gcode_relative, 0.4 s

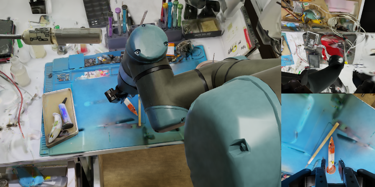R 580 -10 50, 33 17 -93, -45 89 0, 28. L 371 522 416, 48 -1 -88, 1 100 -1, 87. Camera -7 -3 845, 59 -5 -80, -13 -99 -4

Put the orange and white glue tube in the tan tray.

T1 G91 G1 X3.8 Y1.4 Z-10.8 A0.0 B0.0 C0.0 S27.8
T2 G91 G1 X0.0 Y0.0 Z0.0 A0.0 B0.0 C0.0 S87.2
